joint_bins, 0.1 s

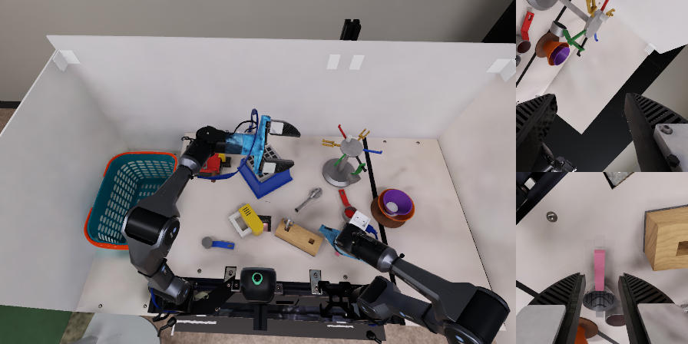R joints 44 65 -31 -18 60 89, 152 -226 207, 21 -18 -96, 59 81 -2, 39. L joints -18 101 -85 -78 62 -32, 359 -47 450, 15 -95 -27, 62 -12 78, 74. Camera -89 29 1077, 50 3 -86, 4 -100 -1

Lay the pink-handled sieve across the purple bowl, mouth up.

128 128 128 127 128 127 106 128 128 128 128 128 128 198
